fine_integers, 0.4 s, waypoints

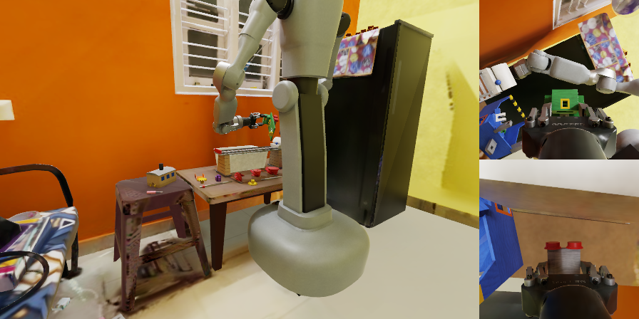R 387 -323 21, -1 2 -100, 100 9 -1, 60. L 269 2 353, -3 -100 6, -41 7 91, 48. Camera -814 885 450, 81 -53 -25, -54 -84 1
38692,-32274,2117,-21027,-23062,-144,5981,26892,205,35256,14780,-3379,3130,4795

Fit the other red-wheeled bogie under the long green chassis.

38691,-32288,2119,-21025,-23070,-143,1917,26793,90,35679,14689,-3376,3291,331
